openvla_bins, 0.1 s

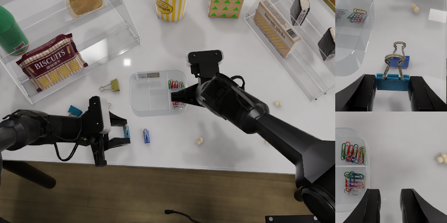R 84 -42 840, -4 -6 100, 100 -8 3, 18. L -109 50 841, 78 8 62, 16 93 -32, 31. Camera 850, 0 -36 -93

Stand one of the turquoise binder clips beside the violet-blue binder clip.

128 128 128 128 128 128 50 130 130 134 128 129 130 81
